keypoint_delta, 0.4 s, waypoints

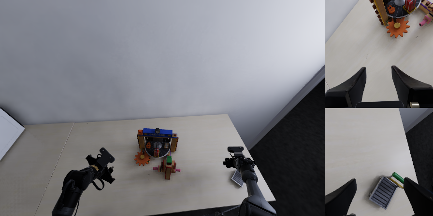R 474 828 343, 33 85 42, 94 -31 -11, 84. L -257 700 269, 8 83 55, 77 30 -57, 46. Camera 971, 2 72 69, 100 -2 0

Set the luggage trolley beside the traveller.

R559524504462509467456555387 L493498491495506495488501499
